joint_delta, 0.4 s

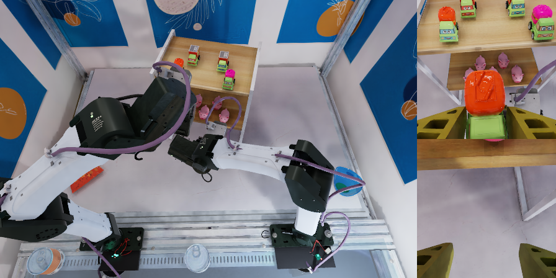R joints 62 106 80 -54 46 76, 279 -35 134, 69 -23 -69, -31 -95 1, 52. L joints -63 85 112 -73 -38 -30, 242 54 404, 79 -22 -57, -29 -96 -4, 30. Camera -110 -11 850, 50 0 -87, -2 -100 -1

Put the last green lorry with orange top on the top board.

R529519496495538536500 L547566545553534533495
